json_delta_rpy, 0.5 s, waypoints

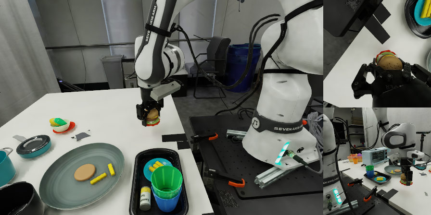R 380 -209 64, 2 0 -100, 71 71 1, 79. Camera 365 380 449, -5 -88 -48, -100 8 -4

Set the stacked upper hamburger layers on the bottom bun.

{"arm": {"position": {"x": 62.8, "y": 59.6, "z": 5.9}, "rotation": {"roll": 0.1, "pitch": 0.8, "yaw": -0.7}, "grip": 0.82}}
